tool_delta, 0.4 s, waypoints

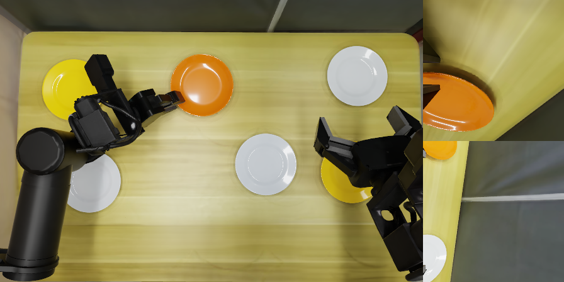R 229 466 69, -12 55 83, 99 -1 15, 107. L -82 681 121, 57 76 32, 66 -65 37, 27. Camera 703, 1 100 4, 100 -1 0

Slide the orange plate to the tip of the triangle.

L502502501501500500499
